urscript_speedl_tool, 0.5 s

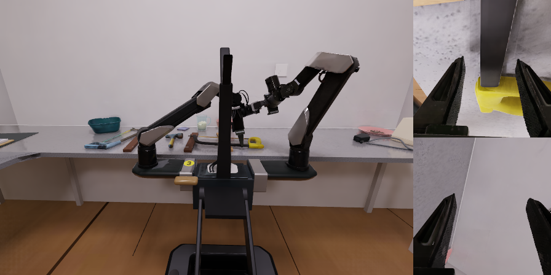R 328 166 1030, 4 42 91, -22 -88 42, 61. L 192 356 999, 19 98 -1, 5 0 100, 45. Camera 389, 0 31 95, 100 0 0

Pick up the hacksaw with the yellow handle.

speedl(in_tool([0.000, 0.000, 0.000, 0.00, 0.00, 0.00]), a=5) # right
rq_move(77) # right
speedl(in_tool([0.002, -0.002, 0.019, 0.00, 0.00, 0.00]), a=5) # left
rq_move(255) # left
